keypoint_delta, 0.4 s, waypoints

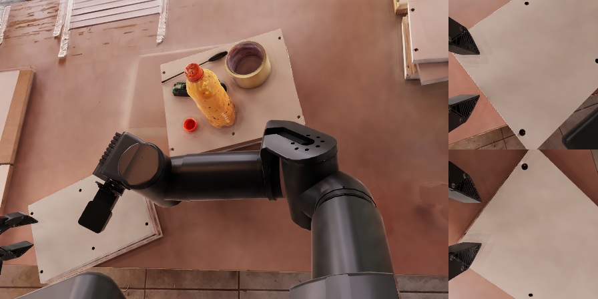R -452 847 259, -33 93 14, -82 -36 45, 56. L -733 846 154, 16 93 32, -35 35 -87, 55. Camera 902, -26 90 34, 96 28 0

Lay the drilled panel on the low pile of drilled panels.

R489459514539516482461482523 L497458518481517458514483543
